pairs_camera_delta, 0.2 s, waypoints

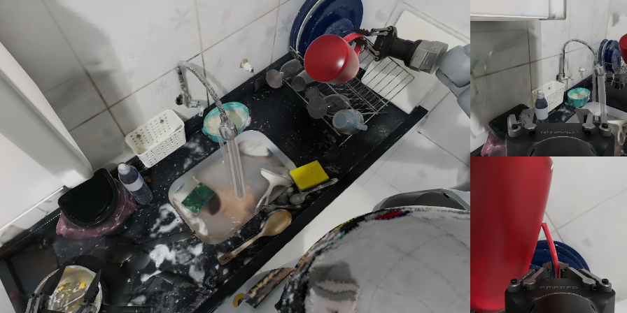R 330 -352 902, -69 -49 53, 22 -84 -49, 11. L -297 219 608, 15 -70 70, 99 14 -7, 69. Camera 985, 0 -46 -89

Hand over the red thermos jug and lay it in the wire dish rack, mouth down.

R: position x=+22 y=-17 z=+20 rotation rx=-1.3 ry=+0.4 rz=+1.5 grip=-11 | L: position x=+0 y=+0 z=+0 rotation rx=-0.1 ry=+0.0 rz=+0.0 grip=+1
